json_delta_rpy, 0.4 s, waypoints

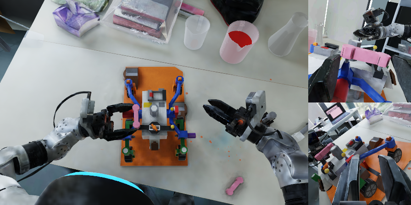R 306 -146 162, 49 86 -13, 75 -49 -45, 20. L 251 38 140, 27 -93 25, -95 -21 22, 61. Camera 83 -44 682, 37 6 -93, 16 -99 0

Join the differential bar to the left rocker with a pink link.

{"right": {"position": {"x": 0.0, "y": -0.2, "z": -0.2}, "rotation": {"roll": 0.1, "pitch": 0.0, "yaw": 0.0}, "grip": 0.26}, "left": {"position": {"x": -2.9, "y": -1.4, "z": -15.4}, "rotation": {"roll": 0.6, "pitch": 7.0, "yaw": 0.4}, "grip": 0.56}}
